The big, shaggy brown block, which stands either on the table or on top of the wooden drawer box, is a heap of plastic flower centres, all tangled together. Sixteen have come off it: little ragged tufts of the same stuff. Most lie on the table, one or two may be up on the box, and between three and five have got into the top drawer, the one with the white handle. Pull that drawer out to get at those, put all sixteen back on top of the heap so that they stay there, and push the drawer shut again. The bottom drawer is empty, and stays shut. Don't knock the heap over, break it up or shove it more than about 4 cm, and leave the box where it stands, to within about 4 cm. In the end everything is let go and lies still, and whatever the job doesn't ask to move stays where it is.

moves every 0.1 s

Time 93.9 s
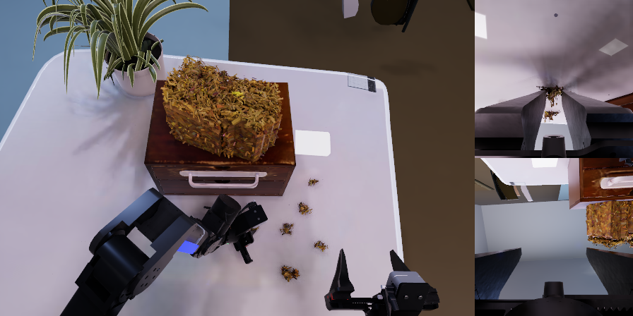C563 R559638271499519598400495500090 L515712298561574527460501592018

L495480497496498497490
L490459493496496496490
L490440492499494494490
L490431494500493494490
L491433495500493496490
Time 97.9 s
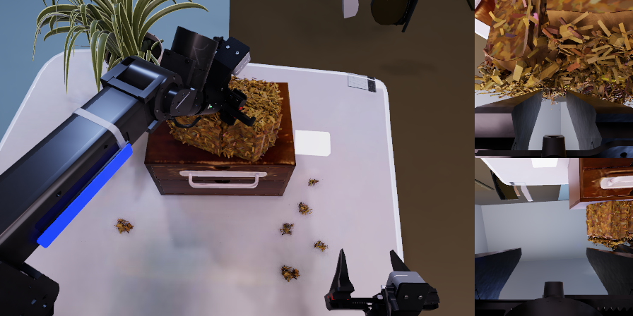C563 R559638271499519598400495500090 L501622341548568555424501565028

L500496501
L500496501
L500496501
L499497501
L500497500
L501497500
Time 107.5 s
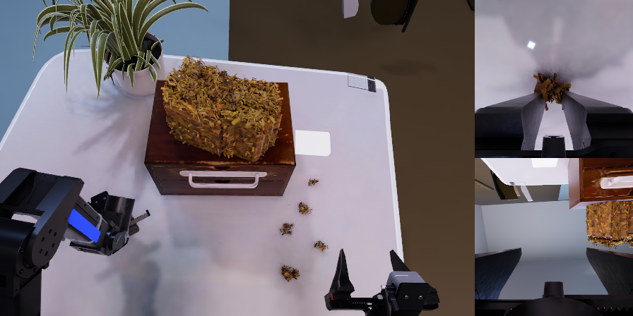C563 R559638271499519598400495500090 L423711300477589539413499451018

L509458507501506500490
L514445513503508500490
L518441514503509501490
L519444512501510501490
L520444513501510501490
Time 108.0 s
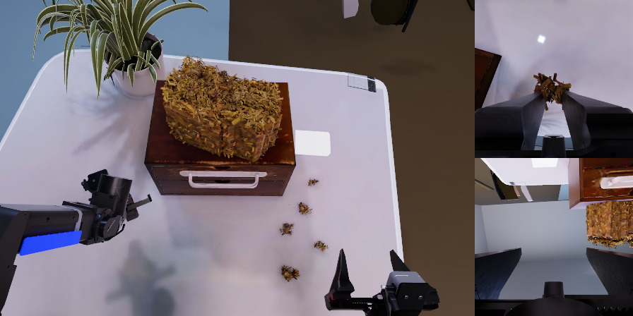C563 R559638271499519598400495500090 L430686306481587546408501461018

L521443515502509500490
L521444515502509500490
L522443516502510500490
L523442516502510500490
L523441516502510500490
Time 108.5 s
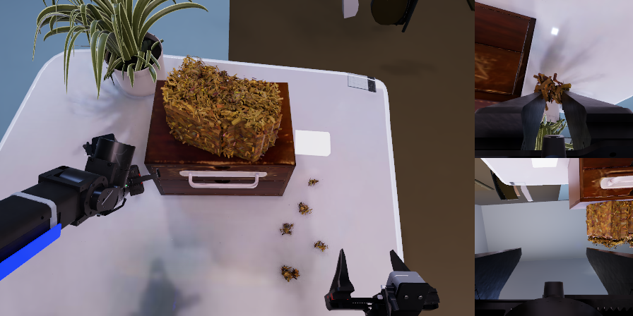C563 R559638271499519598400495500090 L440659314488585552403502474018

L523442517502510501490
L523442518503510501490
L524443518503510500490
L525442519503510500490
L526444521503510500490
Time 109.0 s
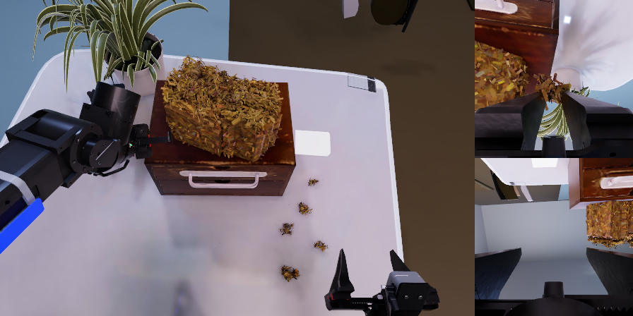C563 R559638271499519598400495500090 L451632324495582558401502488018

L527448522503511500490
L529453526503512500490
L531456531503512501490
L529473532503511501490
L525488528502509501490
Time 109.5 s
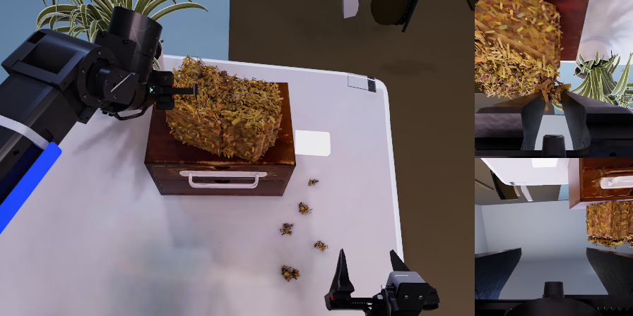C563 R559638271499519598400495500090 L465613338505578562400502505018

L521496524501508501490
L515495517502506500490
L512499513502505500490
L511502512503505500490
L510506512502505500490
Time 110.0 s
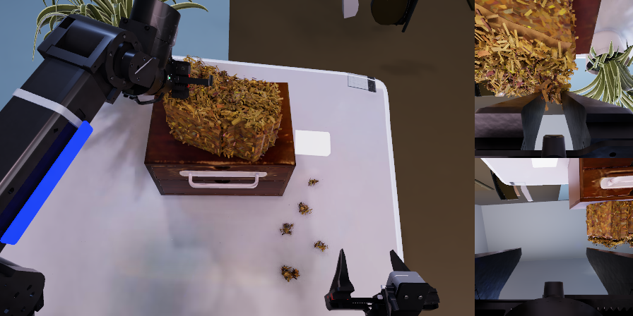C563 R559638271499519598400495500090 L471616346508578562401500512018

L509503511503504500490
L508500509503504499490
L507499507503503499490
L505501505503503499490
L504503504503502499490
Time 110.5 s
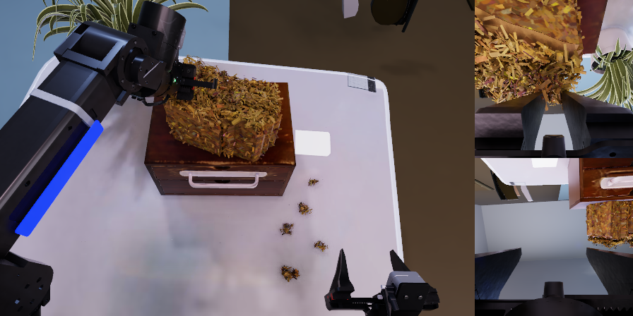C563 R559638271499519598400495500090 L473620348509578562401499515018

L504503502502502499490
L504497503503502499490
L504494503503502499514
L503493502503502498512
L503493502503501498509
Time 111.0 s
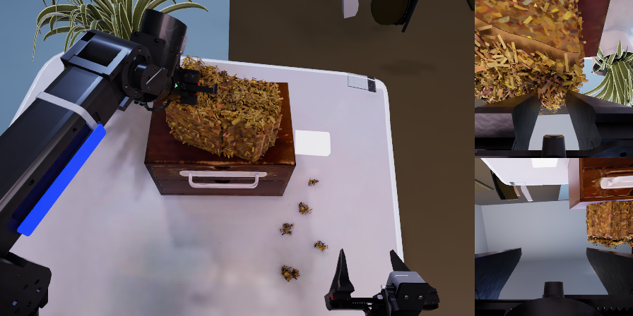C563 R559638271499519598400495500090 L473622348510577562401499517028

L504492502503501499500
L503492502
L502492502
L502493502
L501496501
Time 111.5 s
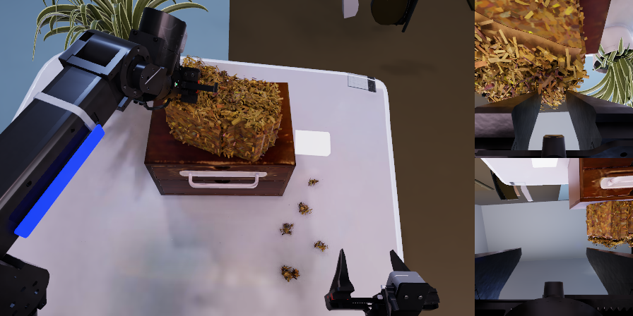C563 R559638271499519598400495500090 L473620348511576564401500517029

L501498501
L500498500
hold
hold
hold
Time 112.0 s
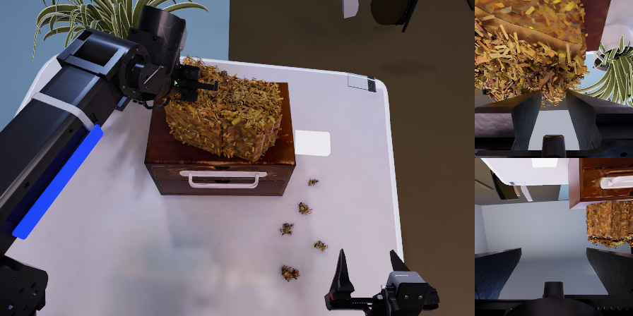C563 R559638271499519598400495500090 L473619348511576565401500517029

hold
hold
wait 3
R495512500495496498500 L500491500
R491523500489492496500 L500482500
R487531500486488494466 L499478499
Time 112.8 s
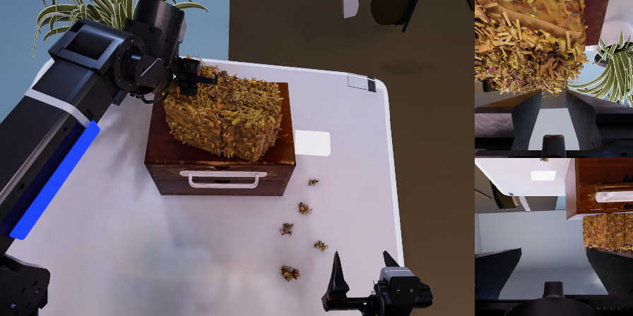C563 R558644271495530595400496496084 L474614349511574566401500517029

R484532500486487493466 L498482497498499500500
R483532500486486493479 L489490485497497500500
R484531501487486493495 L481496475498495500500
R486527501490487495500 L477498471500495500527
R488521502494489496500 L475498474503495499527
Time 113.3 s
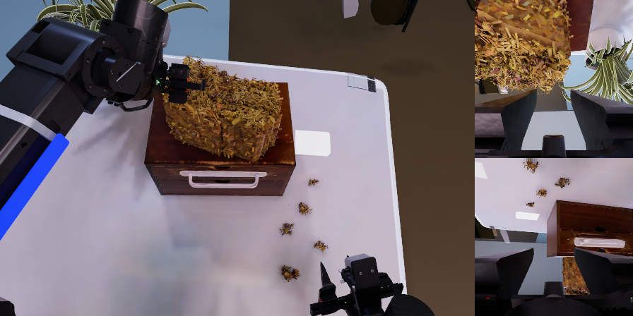C563 R551662270481555581403500477056 L467610339508576564401499514046

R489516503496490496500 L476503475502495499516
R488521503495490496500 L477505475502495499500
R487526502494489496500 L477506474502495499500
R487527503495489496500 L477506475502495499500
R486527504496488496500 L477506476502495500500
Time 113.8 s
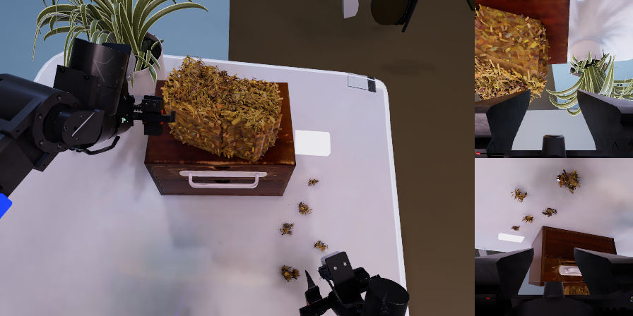C563 R547677268473569568407501463056 L455614326504575566400499507055

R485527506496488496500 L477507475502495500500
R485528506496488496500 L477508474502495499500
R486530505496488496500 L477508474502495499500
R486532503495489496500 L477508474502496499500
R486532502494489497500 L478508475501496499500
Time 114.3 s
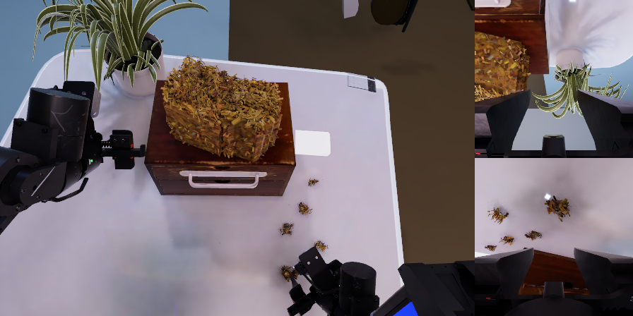C563 R541693269467578554415501447056 L443619313499574567400499500055

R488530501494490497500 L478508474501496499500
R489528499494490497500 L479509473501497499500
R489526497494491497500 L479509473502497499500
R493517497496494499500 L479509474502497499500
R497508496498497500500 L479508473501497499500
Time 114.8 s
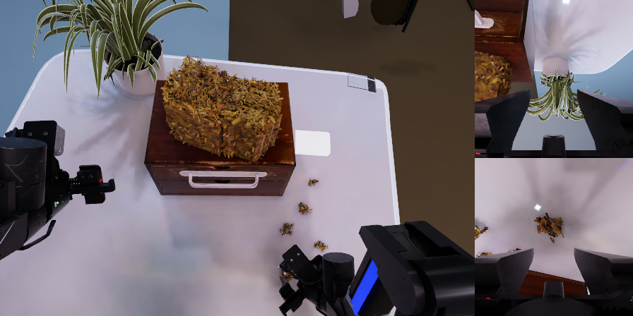C563 R537703270465583544422500438056 L432624300495573568400499493055

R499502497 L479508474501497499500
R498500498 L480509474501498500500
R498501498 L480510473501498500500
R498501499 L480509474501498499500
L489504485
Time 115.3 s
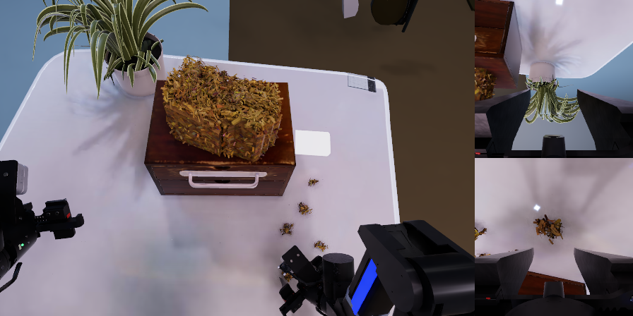C563 R537704269465583543422499437056 L420628287491573568401499487055

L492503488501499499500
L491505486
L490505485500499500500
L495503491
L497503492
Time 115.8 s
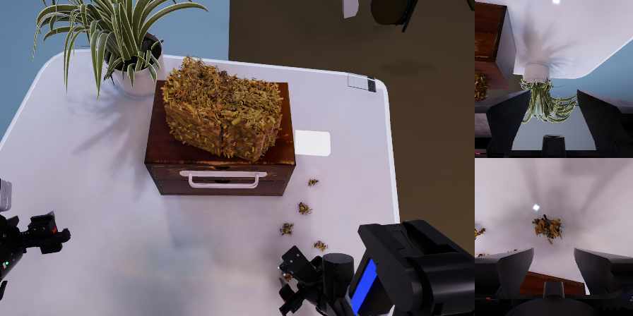C563 R536704269464583543422499437056 L416630282489572569401499485055

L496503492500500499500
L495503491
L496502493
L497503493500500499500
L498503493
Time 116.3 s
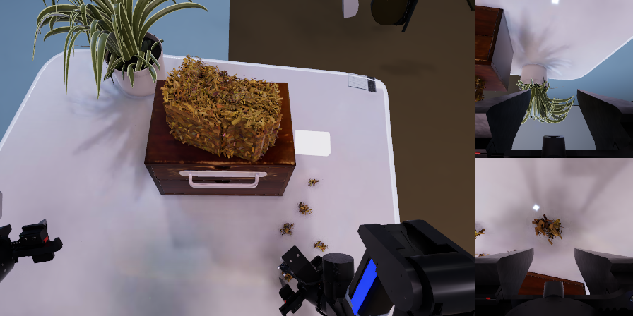C563 R536704269464583543422499437056 L413631279489571569401499484055

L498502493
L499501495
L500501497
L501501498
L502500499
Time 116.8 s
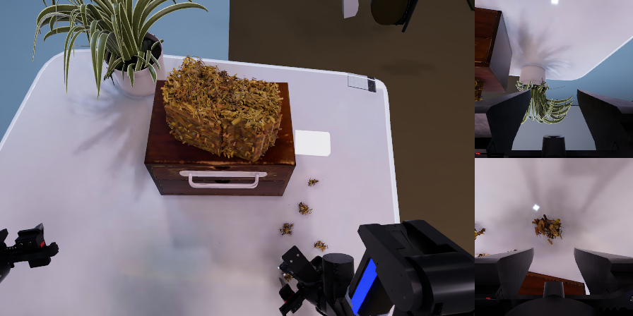C563 R536704269464583543422499437056 L412632278489572569401500484055

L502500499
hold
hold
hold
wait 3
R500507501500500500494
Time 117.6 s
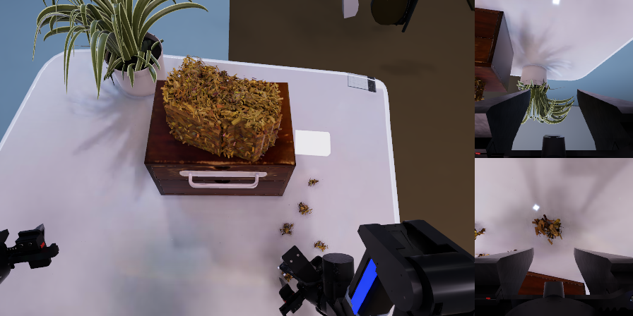C563 R536704269464583543422499437055 L412632278489572569401500485055

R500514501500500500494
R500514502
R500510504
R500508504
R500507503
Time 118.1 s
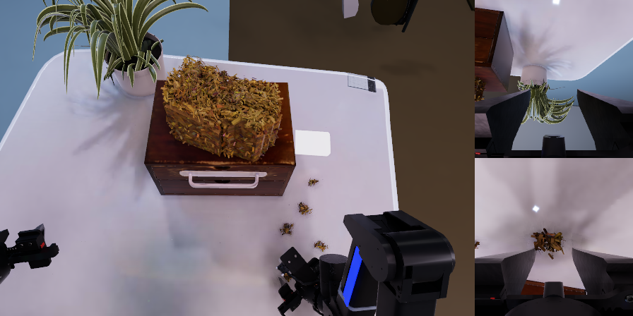C563 R537711270464583542422499437050 L412632278489572569401500485055

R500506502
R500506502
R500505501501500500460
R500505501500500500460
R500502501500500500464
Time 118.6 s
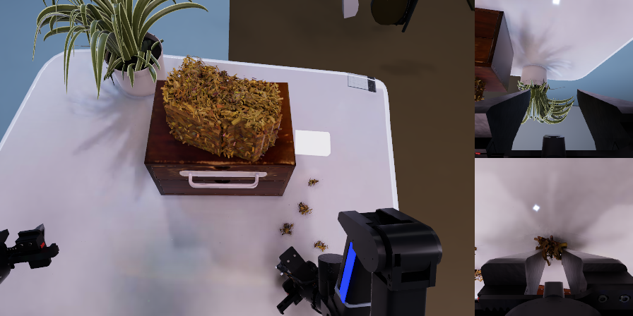C563 R536713271464583543422499437020 L412632278489572569401500485055

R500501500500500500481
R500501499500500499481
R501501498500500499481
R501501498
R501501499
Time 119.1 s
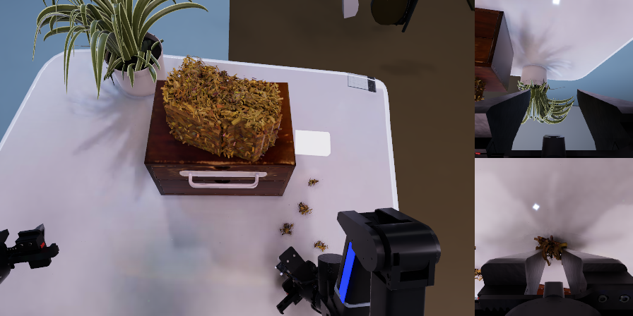C563 R536713271464582544423499437020 L412632278489572569401500485055

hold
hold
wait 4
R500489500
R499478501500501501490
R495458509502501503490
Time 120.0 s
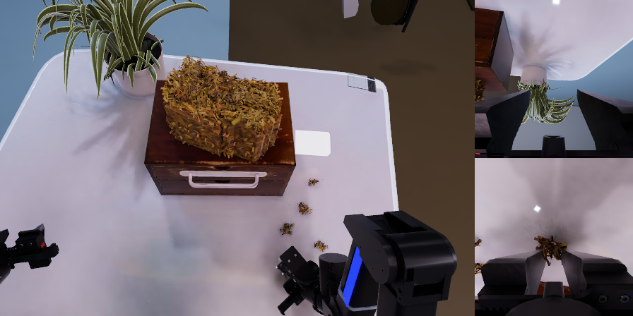C563 R537708271465583543422500437020 L412632278489572569401500485055

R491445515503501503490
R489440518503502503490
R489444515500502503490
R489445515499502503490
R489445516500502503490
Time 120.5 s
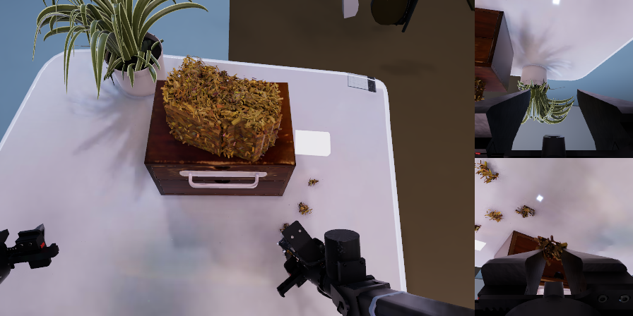C563 R532680280464579549421501439020 L412632278489572569401500485055

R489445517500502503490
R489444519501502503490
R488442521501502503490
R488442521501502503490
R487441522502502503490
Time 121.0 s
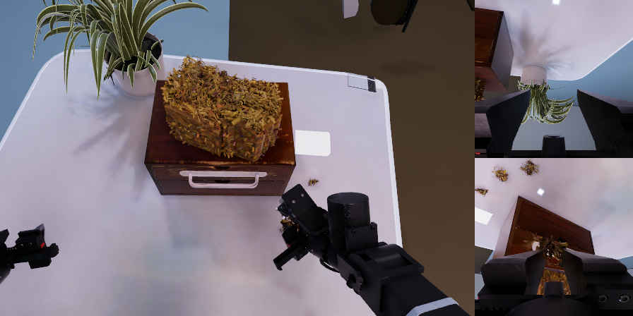C563 R528654290463578551419500441020 L412632278489572569401500485055

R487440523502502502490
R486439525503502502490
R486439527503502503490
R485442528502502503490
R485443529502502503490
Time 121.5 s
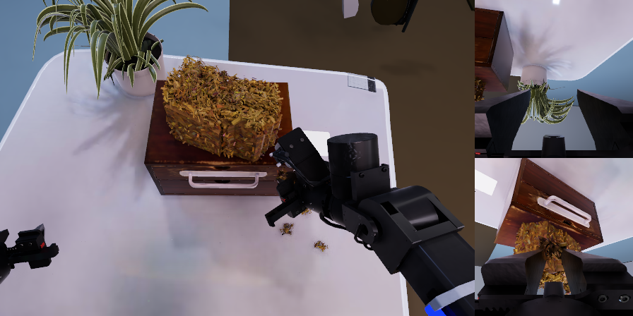C563 R522627303463575555417500444020 L412632278489572569401500485055

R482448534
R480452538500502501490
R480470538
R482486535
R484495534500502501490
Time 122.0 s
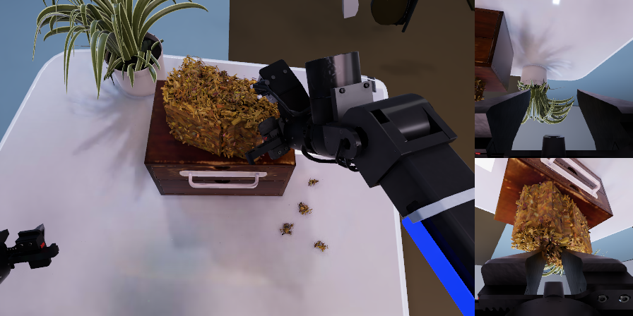C563 R514614321464576555416500446020 L412632278489572569401500485055

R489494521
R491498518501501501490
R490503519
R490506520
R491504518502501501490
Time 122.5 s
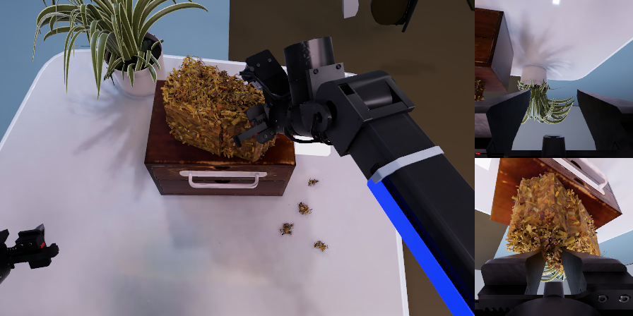C563 R510618328466578553415499447020 L412632278489572569401500485055

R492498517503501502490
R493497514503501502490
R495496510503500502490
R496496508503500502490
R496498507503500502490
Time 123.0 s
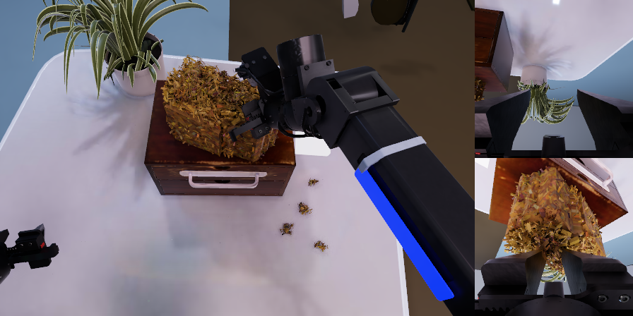C563 R509620331467578553415500447020 L412632278489572569401500485055

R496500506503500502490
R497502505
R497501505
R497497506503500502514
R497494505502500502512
